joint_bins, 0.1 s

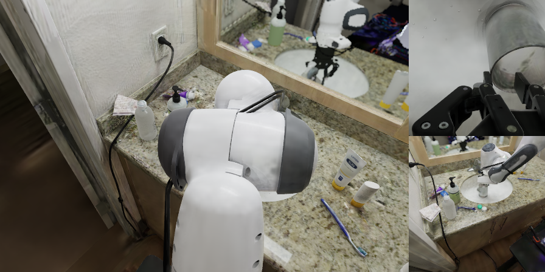R joints 23 38 -7 -105 -22 149 73, 653 156 -31, 19 -21 -96, 63 77 -5, 34. Camera 3 -1 813, 55 33 -76, 51 -86 -1

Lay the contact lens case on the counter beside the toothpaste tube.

128 123 130 124 129 127 123 97
